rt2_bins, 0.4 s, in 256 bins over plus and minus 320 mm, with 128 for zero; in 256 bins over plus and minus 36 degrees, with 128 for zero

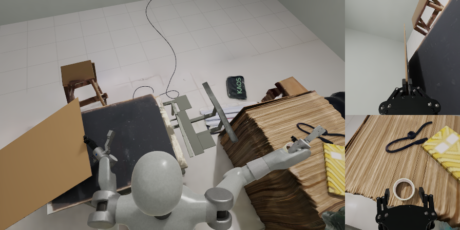R 375 -796 211, 43 -57 -70, -79 -61 1, 70. L 443 491 136, 70 70 -14, 14 -33 -93, 6. Camera -98 -23 1304, 52 -2 -86, -1 -100 2

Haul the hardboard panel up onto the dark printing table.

0 128 128 128 128 128 128 0 130 123 121 140 131 123 255
